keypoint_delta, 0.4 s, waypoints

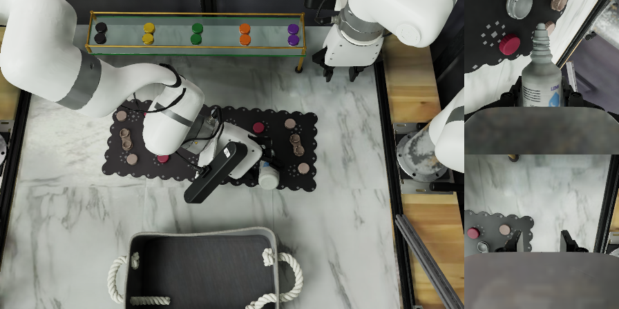R 229 805 473, 0 100 0, 100 0 1, 44. L 86 905 279, 82 45 -35, 57 -72 40, 44. Camera 978, -1 94 34, 100 1 0

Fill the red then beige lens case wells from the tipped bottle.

R500500500495500499504500499 L474496503492499480511499522
